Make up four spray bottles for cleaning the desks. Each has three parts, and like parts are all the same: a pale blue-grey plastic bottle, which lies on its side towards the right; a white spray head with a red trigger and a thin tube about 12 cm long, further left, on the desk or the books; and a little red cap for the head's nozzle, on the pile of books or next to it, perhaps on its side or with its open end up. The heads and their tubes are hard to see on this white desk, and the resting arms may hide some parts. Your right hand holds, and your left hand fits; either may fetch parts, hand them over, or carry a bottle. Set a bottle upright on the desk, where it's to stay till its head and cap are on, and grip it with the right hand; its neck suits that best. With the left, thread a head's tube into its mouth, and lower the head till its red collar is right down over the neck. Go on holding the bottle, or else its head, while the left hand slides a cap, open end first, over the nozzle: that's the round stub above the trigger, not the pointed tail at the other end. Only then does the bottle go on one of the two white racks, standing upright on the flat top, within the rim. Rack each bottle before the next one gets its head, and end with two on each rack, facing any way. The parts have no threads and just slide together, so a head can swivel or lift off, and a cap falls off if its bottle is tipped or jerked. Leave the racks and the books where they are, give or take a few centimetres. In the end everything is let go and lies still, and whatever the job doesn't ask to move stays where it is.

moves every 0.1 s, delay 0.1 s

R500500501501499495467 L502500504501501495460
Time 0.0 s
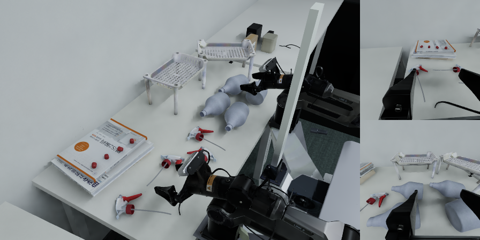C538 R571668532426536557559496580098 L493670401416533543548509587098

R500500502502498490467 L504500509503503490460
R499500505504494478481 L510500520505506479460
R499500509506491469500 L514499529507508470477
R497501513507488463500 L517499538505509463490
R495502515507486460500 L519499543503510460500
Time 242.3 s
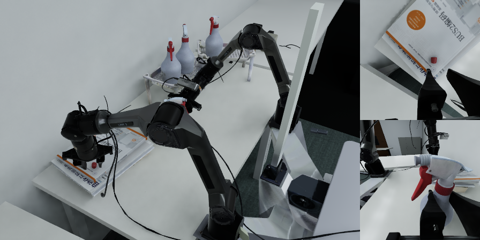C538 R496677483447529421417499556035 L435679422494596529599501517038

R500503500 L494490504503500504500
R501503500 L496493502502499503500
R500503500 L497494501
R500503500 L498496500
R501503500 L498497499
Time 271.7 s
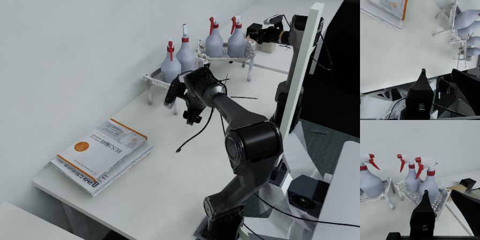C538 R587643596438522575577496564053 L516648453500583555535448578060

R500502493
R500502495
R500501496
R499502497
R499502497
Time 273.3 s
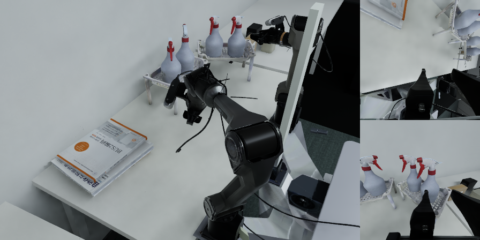C538 R587643594437521575576497565053 L516648453500583555535448578060

hold
hold
hold
hold
hold
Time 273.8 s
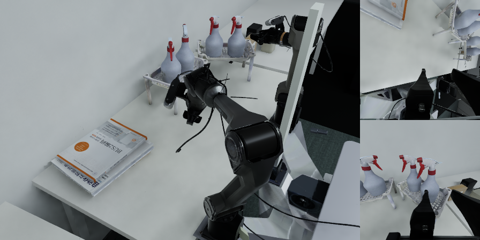C538 R587643594437521575576497565053 L516648453500583555535448578060

done
